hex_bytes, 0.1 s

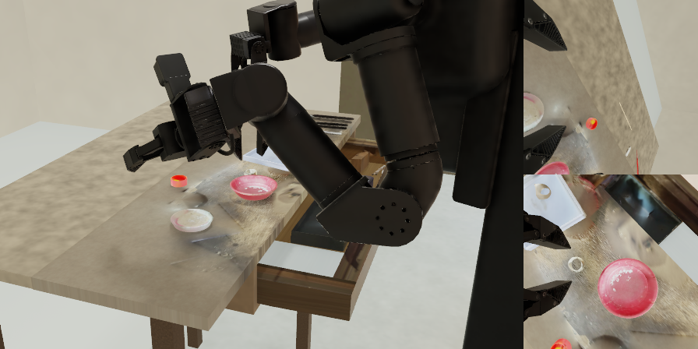R -26 486 1307, 0 100 0, -88 0 -47, 50. L -192 407 1046, -44 57 69, 84 -2 55, 103. Camera 542, 0 38 92, 100 -1 0

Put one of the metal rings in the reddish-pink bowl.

82F805870800800800937800800800800800800000
